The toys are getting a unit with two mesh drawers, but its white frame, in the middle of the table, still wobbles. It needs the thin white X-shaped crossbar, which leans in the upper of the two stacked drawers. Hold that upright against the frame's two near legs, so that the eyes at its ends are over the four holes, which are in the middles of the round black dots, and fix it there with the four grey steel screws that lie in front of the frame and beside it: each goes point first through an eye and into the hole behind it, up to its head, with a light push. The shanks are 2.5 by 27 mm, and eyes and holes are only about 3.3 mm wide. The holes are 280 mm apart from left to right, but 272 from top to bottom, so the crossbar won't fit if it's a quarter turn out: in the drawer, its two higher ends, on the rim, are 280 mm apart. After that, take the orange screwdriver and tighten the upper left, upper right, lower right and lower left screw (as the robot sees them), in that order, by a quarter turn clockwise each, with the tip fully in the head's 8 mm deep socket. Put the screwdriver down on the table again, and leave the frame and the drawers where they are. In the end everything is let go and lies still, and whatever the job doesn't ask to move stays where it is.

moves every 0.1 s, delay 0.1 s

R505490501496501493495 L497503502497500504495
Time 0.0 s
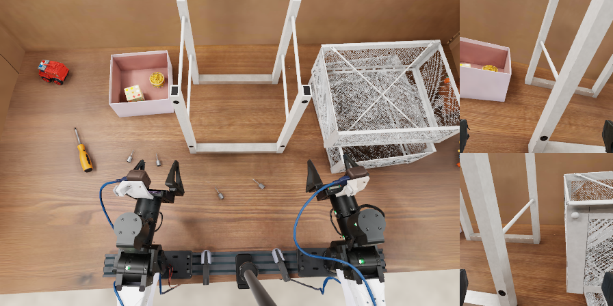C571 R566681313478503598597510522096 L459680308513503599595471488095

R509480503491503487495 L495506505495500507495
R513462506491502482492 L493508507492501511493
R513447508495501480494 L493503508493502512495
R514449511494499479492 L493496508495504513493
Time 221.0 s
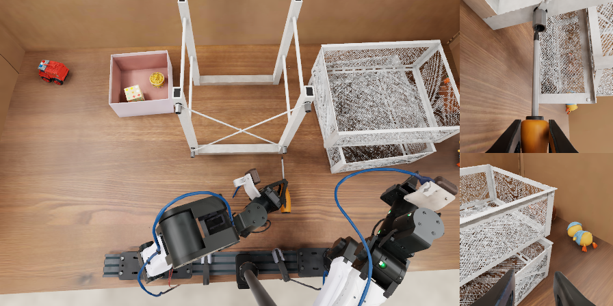C571 R618669296563521575577501436029 L544712303566523572532405500020

R501483501503499498500
R498484502503498498500
R499485501502499498500
R499485501502499498500
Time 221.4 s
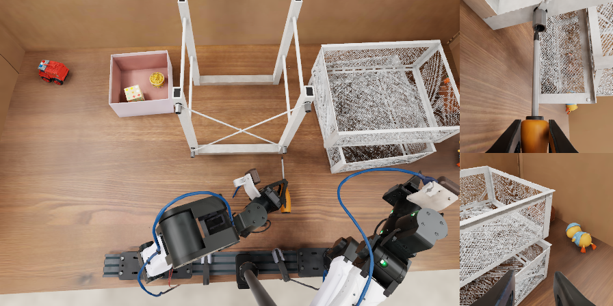C571 R618669296563521575577502436029 L544712303566523572532405500020

R499485500502499498500
R500488500
R500493500
R500497500
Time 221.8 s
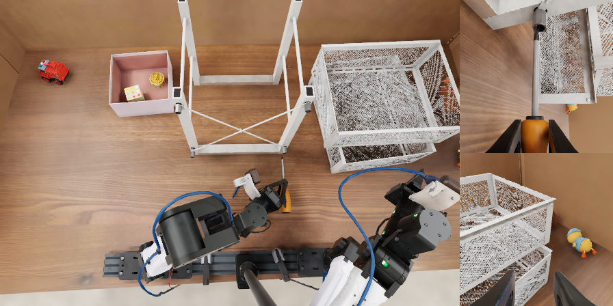C571 R618665296562518576577502437029 L544712303566523572532405500020

hold
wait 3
L502500501499501500490
L504500501
L506499502
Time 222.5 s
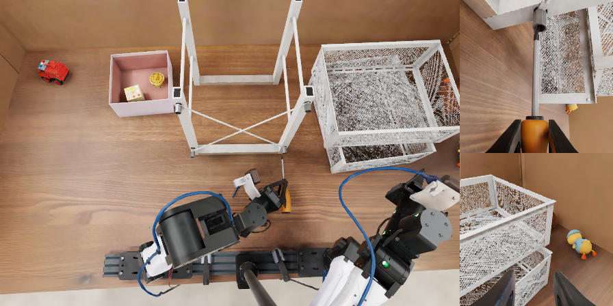C571 R618665296562518576577502437029 L544712303566523572532405500020

L509497503
L509495505
L508494506
L506496506
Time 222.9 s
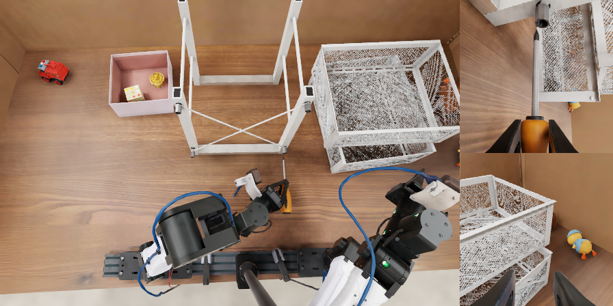C571 R618665296562518576577502437029 L545713303567524571533406501020

L505497506
L504497507
L504497506
L504497506
L504497506
L504497506
L503498505
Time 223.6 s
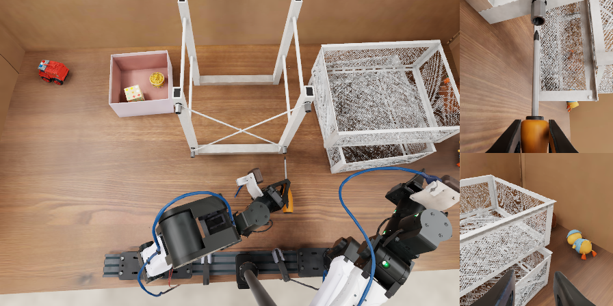C571 R618665296562518576577502437029 L546712303567524570533405501020

L500500504
L499502503
L499502501
hold
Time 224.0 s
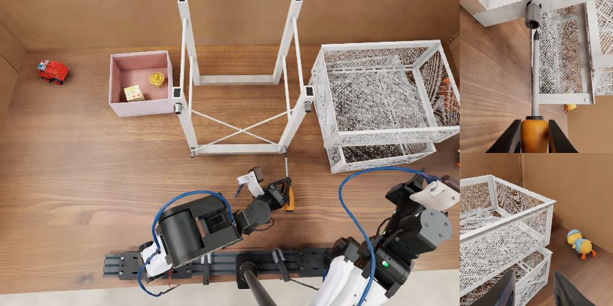C571 R618665296562518576577502437029 L546711304567523571532405500020

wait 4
L500502501499500501490
L499503501
L498502502
L498501503
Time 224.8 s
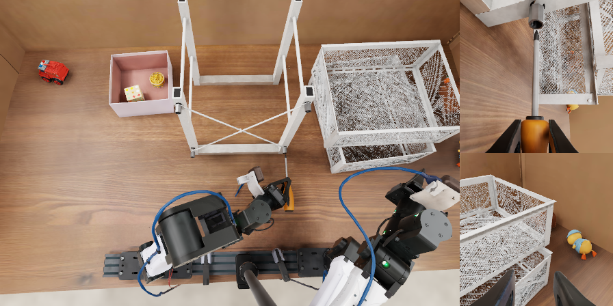C571 R618665296562518576577502437029 L546712304567524571533406501020

L498501503
L499501502
L499501502
L499501502499500500490
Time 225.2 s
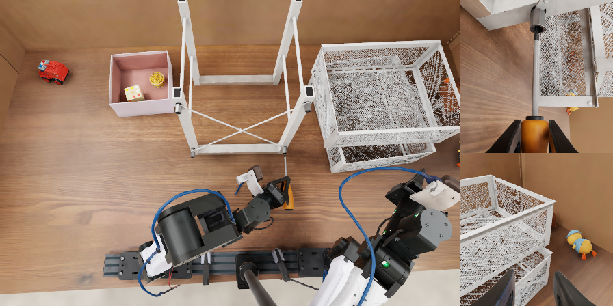C571 R618665296562518576577502437029 L546712305567524571533406501020

L499501503
L500501503
hold
hold
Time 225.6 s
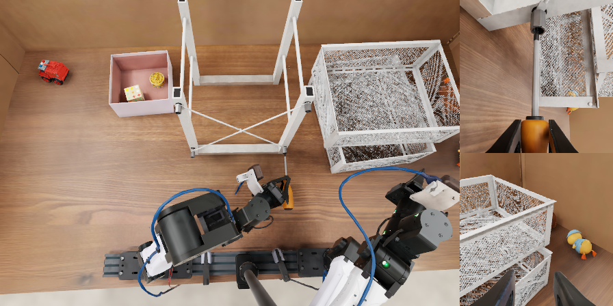C571 R618665296562518576577502437029 L546712306567524570533406502020

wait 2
L499501502
L499501503
L499500503
L499500504
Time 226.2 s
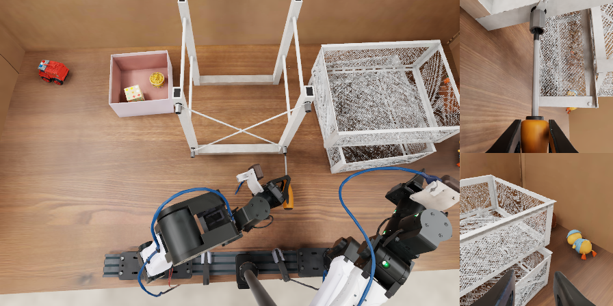C571 R618665296562518576577502437029 L546712306567524570533405502020

L499500505
L499500505
L499500506
L498500506
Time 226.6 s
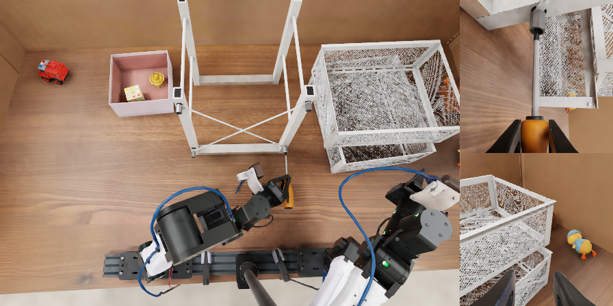C571 R618665296562518576577502437029 L546712306568525569532405502020

L498500505
L498501504
L498501504
L497501504
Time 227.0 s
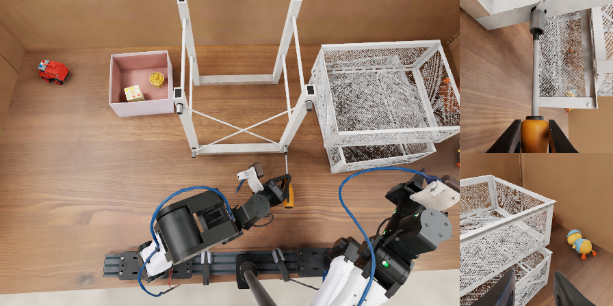C571 R618665296562518576577502437029 L546712307568525569532405502020

L497501504
L498501504
L498501504
L500500500500500500490
L500500500
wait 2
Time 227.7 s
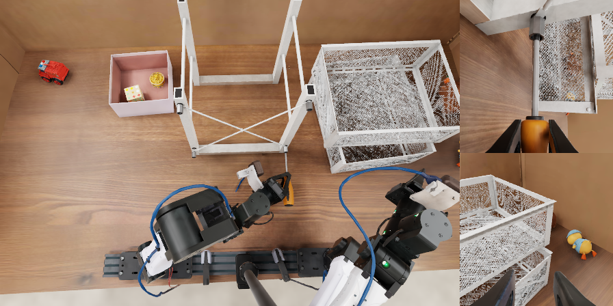C571 R618665296562518576577502437029 L546712308568524570532405502020

L500500498
L500500498
L500500498500500501490
L500500498500500503490
L500500498500500505490
L500499499500499506490
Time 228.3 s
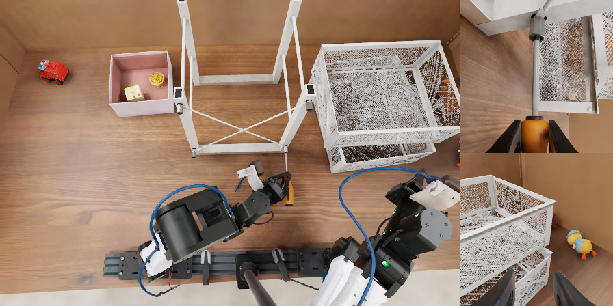C571 R618665296562518576577502437029 L546712308567525569533406502020

L500499499501499507490
L500499499501499507490
L500499498501499508490
L500499498501499508490
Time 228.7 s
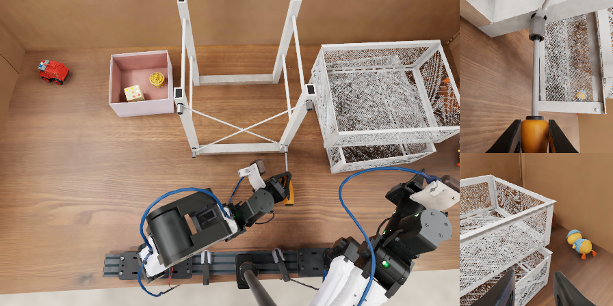C571 R618665296562518576577502437029 L546712309566530569539408502020

L500498498501499508490
L500499498501499508490
L500499498501499508490
L500499498501499508490
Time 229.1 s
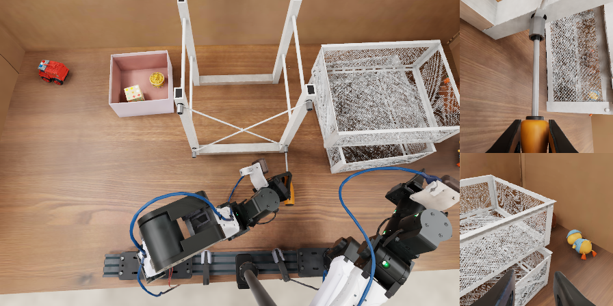C571 R618665296562518576577502437029 L547712309563536569548412503020

L500499498501499508490
L500499498501499507490
L500499498501499507490
L499499498501499508490
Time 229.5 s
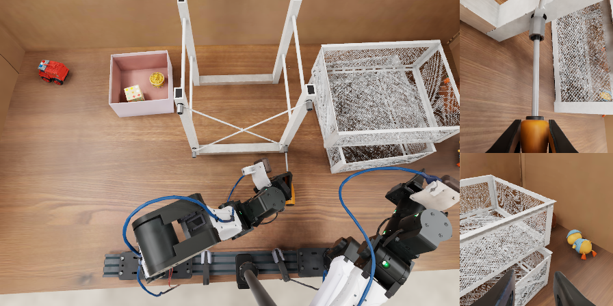C571 R618665296562518576577502437029 L547712309558542570556417503020

L499499498501499508490
L499499498502499508490
L499499498502499508490
L499499498502499508490
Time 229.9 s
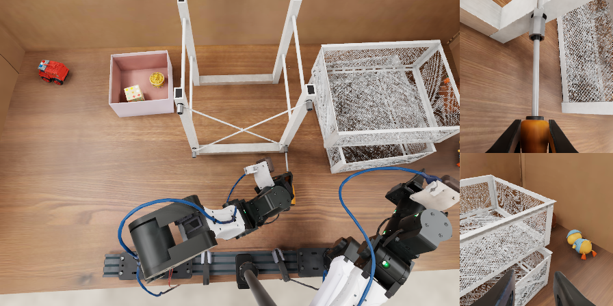C571 R618665296562518576577502437029 L547712309554546570563422503020

L499499498501500508490
L499499498501500508490
L499498498501500508490
L499499498502499508490
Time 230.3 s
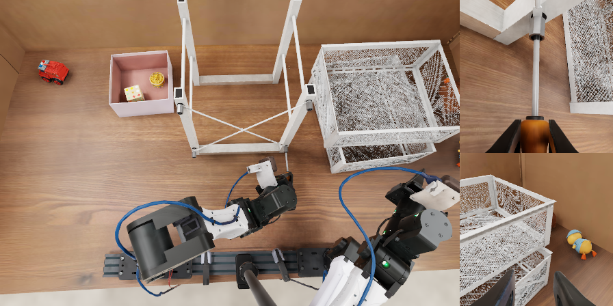C571 R618665296562518576577502437029 L547712309550551570569428503020

L499499498502499508490
L499499498502499508490
L499499499502499508490
L499499499502499508490
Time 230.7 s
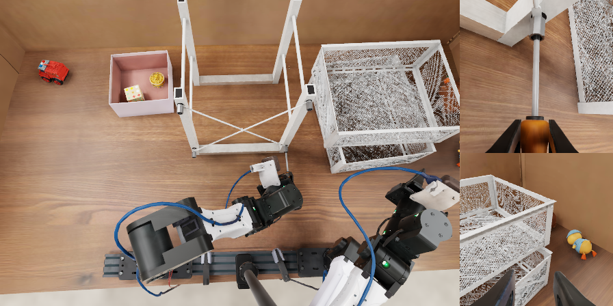C571 R618665296562518576577502437029 L547712309546555570574433503020

L499499499502499507490
L499499499503499506490
L499499499503499504490
L498499500503499503490
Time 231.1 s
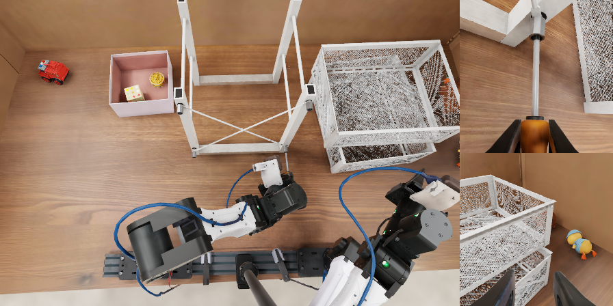C571 R618665296562518576577502437029 L547712309542558570579438503020

L498499500503499503490
L498499500503499503490
L499499500502499502490
hold
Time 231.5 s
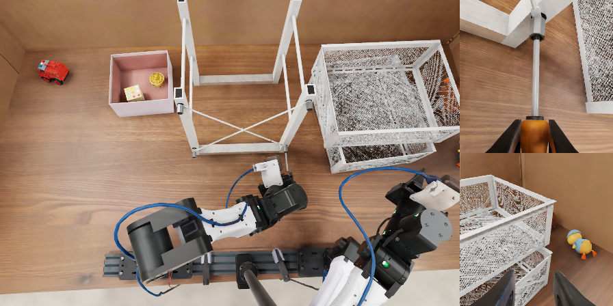C571 R618665296562518576577502437029 L547712308542558570580440503020

hold
hold
hold
hold
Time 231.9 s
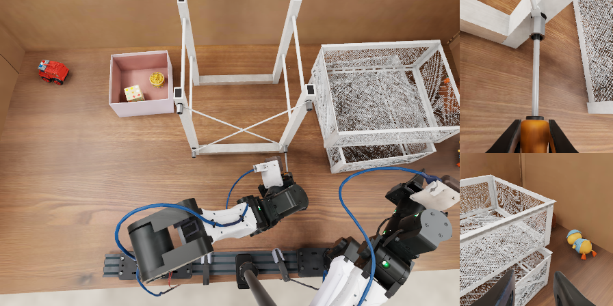C571 R618665296562518576577502437029 L547712308541558571580441502020

hold
L500499501501499501490
L500499501500499503490
L500499501500499505490
L500499501500500507490
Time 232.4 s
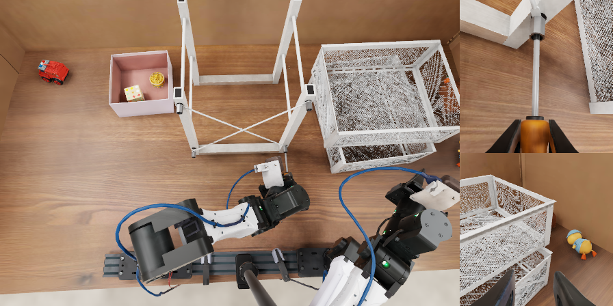C571 R618665296562518576577502437029 L547712308539559571582443503020

L500499502501500508490
L500499502501500508490
L500499502501500508490
L500499502501500508490
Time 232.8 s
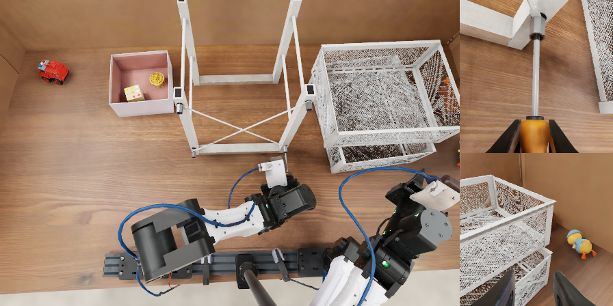C571 R618665296562518576577502437029 L546712308533563571587451503020

L500499502501500508490
L500499502501499508490
L500499502500499508490
L500499502500499508490
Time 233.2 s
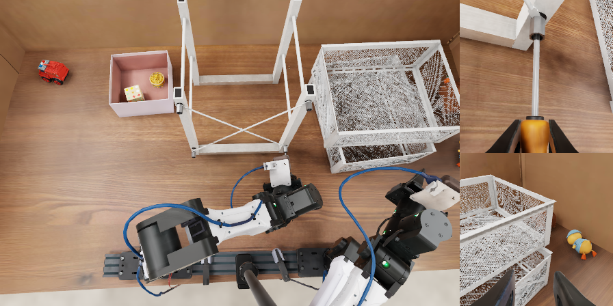C571 R618665296562518576577502437029 L546713308527566570591459503020

L500499502501500508490
L500499502501500508490
L500499502501500508490
L500499502501499508490
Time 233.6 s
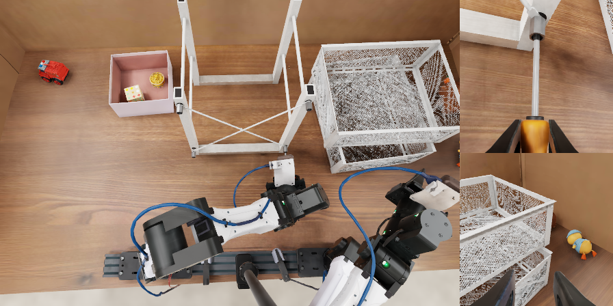C571 R618665296562518576577502437029 L546713308520568570595469503020

L501499502501499508490
L501499502501499508490
L500499502500500507490
L501499502500500507490
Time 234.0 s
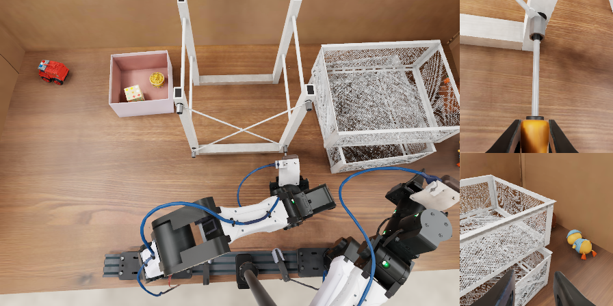C571 R618665296562518576577502437029 L546713308512570570598480503020

L501499502500500508490
L501499502501499508490
L501499502501499507490
L502499502501500507490
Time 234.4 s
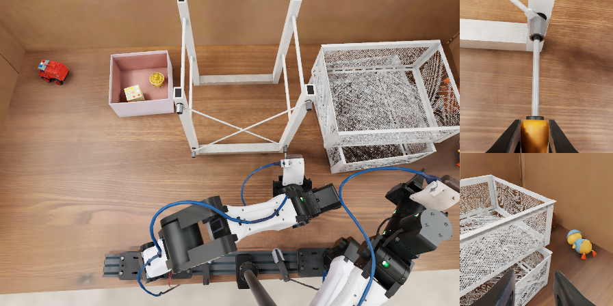C571 R618665296562518576577502437029 L546713308505572570600490503020

L502498502501500506490
L502499502501500505490
L502499502
L502498502
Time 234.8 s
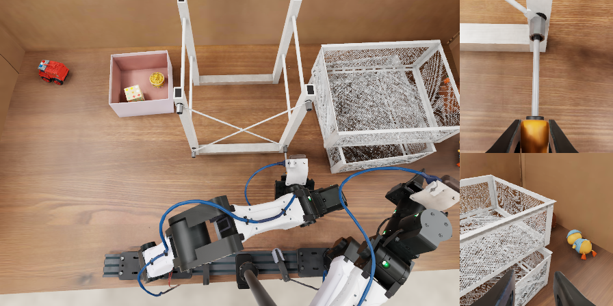C571 R618665296562518576577502437029 L546713308499571570600498503020

L501498502
L501498502
L501498501
hold
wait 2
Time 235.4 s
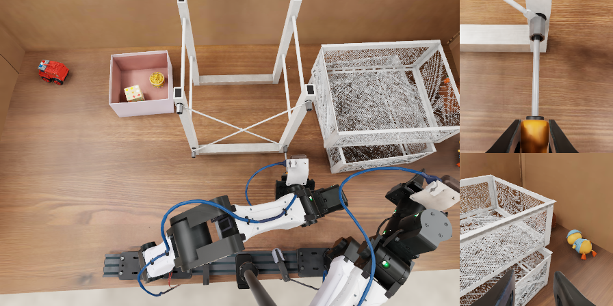C571 R618665296562518576577502437029 L546713308499571570600499503020

L501499501500500501490
L501499501500500502490
L501499501500500504490
L501499501500500506490
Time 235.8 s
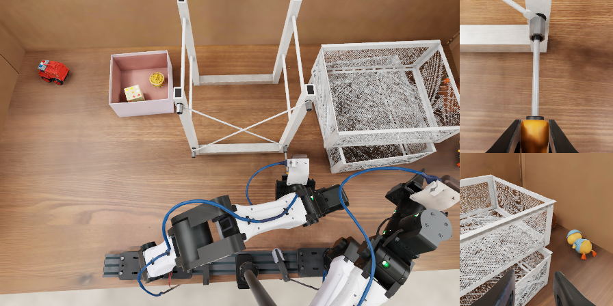C571 R618665296562518576577502437029 L546713308497572570600501503020

L501500501501499507490
L500500501501499507490
L500500501501499507490
L501500501501499507490
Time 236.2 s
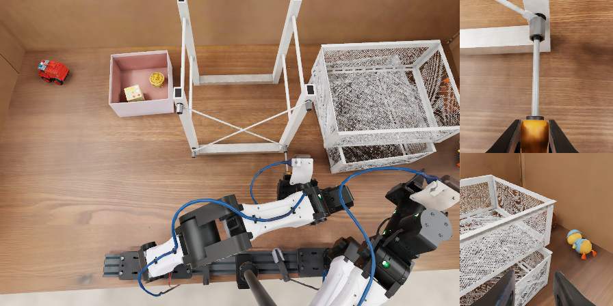C571 R618665296562518576577502437029 L546713308492572569600509502020

L501500502501499507490
L501500502501499506490
L501500501501499506490
L501500501501499506490
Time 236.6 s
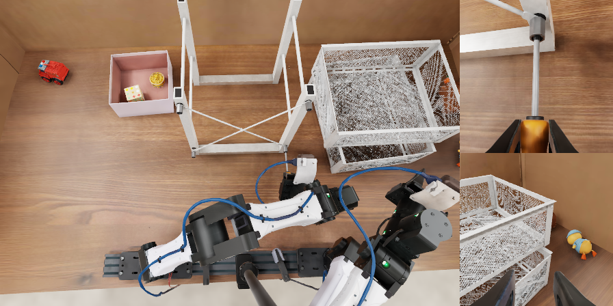C571 R618665296562518576577502437029 L546713308484571569598520502020

L501500502501499506490
L502500502502499506490
L502500501502499506490
L502500501502499506490
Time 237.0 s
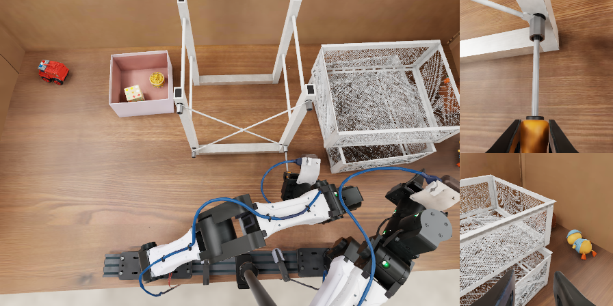C571 R618665296562518576577502437029 L546713309479570569596528501020

L501500501502499506490
L502500501502498506490
L502500501502498506490
L502501501502499505490
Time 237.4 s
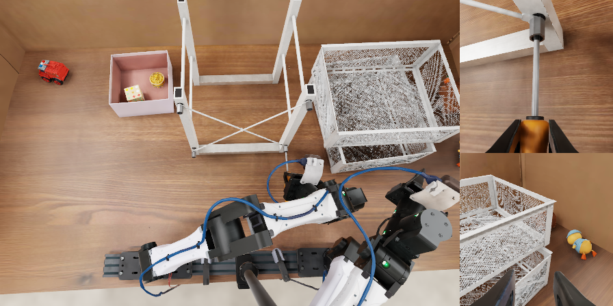C571 R618665296562518576577502437029 L546713309472567568592538501020

L501501501502499505490
L501500501502499506490
L501501501502499507490
L501501500502499506490
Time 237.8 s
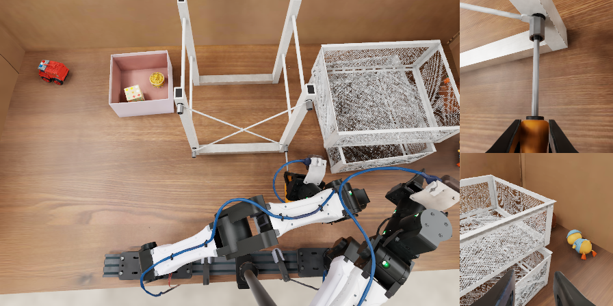C571 R618665296562518576577502437029 L546713309467565568590545501020

L501501501502499506490
L501501501502499506490
L501501501502499505490
L501501500502499504490
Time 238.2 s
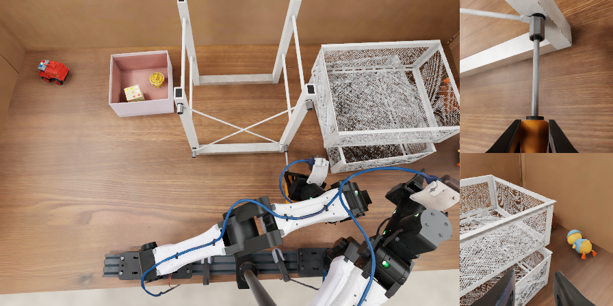C571 R618665296562518576577502437029 L546713309460562568584554500020

hold
hold
hold
hold
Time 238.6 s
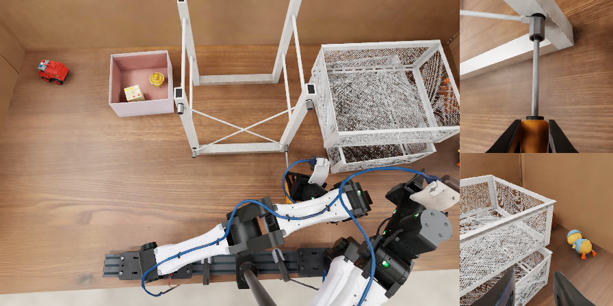C571 R618665296562518576577502437029 L546713309459560568583556501020

hold
hold
hold
hold
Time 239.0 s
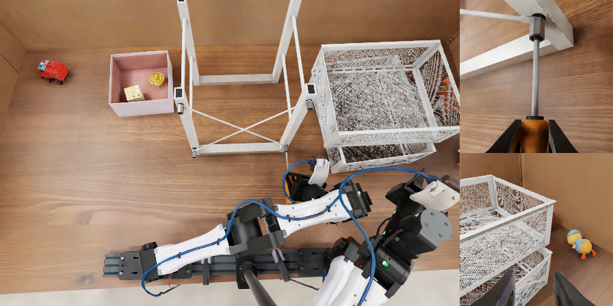C571 R618665296562518576577502437029 L546713309458560569583556502020

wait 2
L500500498
L500500497
L500500494
L500500491
L500500491
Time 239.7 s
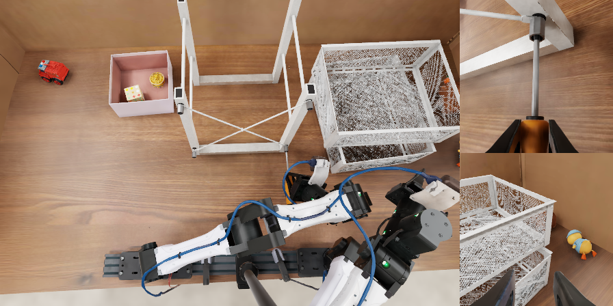C571 R618665296562518576577502437029 L546713309458559569583556503020

L500501489
L500501487
L500501485
L499501486
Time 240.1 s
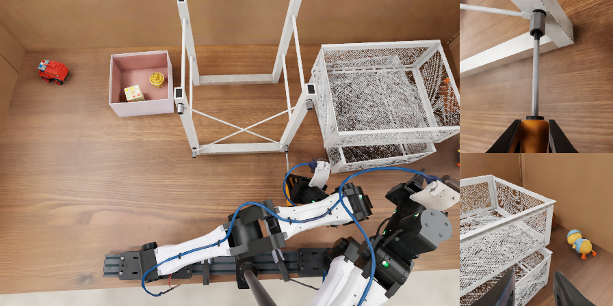C571 R618665296562518576577502437029 L547713308458559569583556503020

L499502490
L496504492497498500490
L495505493496498500490
L496506493495498500490
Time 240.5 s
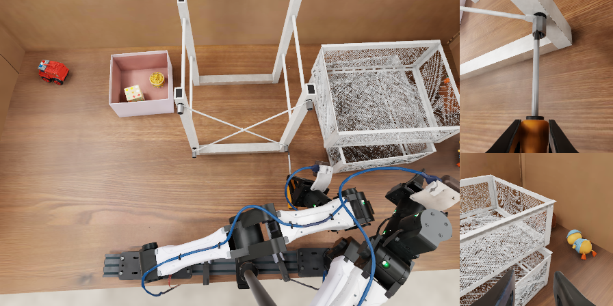C571 R618665296562518576577502437029 L548711306459556572583555504020

L496506492495499500490
L496506492495499500490
L497505493495499500490
L500500495496499498490
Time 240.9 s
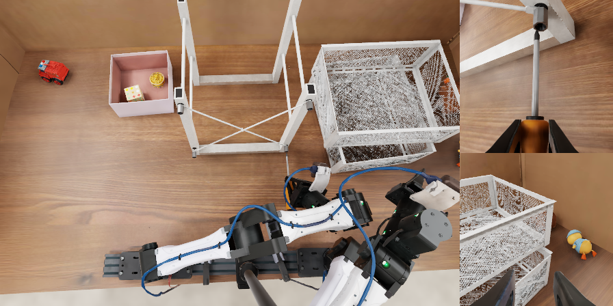C571 R618665296562518576577502437029 L546713305458557571582557503020

L501498497
L501497499
L501495500
L501495500
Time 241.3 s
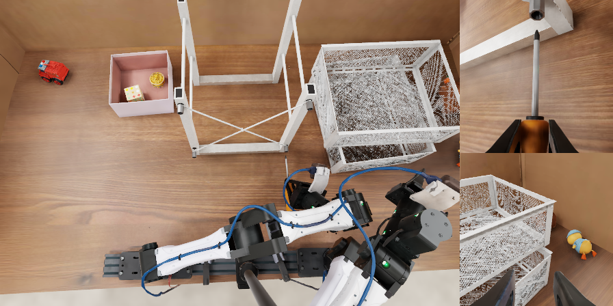C571 R618665296562518576577502437029 L546714304458559569583556503020

L501496501
L500498501
hold
hold
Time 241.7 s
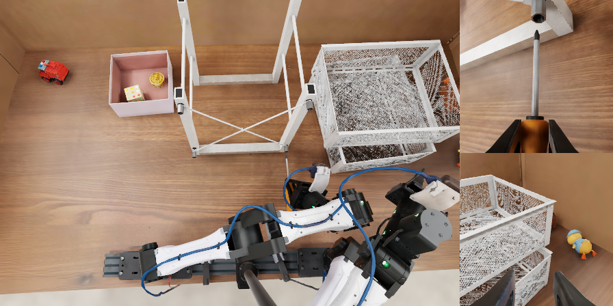C571 R618665296562518576577502437029 L546713304458560569583556502020

L485483502497496494490
L471468504494492488490
L457454506492489483490
L449452510491487480490
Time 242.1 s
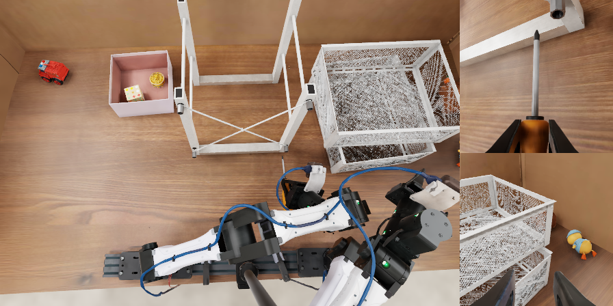C571 R618665296562518576577502437029 L542707303461565566587549503020

L448467508490489483490
L454483502490492487490
L459492497490494489490
L473500497492496494490
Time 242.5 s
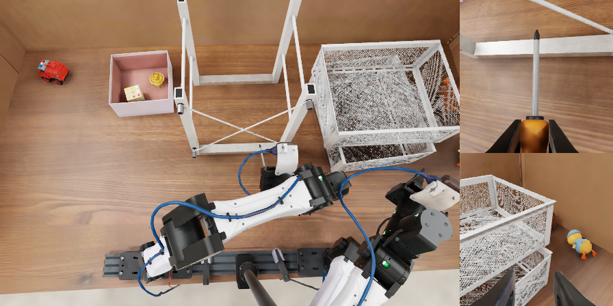C571 R618665296562518576577502437029 L527693306469575558595530511020

L472500497493496492490
L468501496493496490490
L460498494493495488490
L459497493494496486490
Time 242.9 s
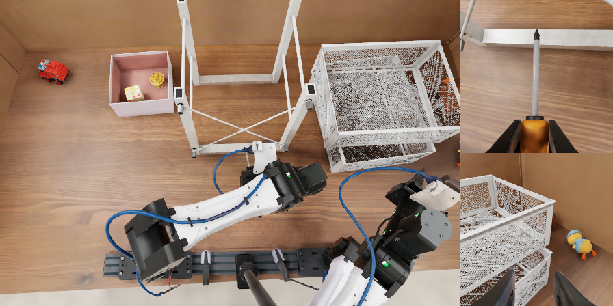C571 R618665296562518576577502437029 L515690304478583552597517514020

L460502491494496485490
L463507490494497487490
L464512489495498486490
L465516487496499485490
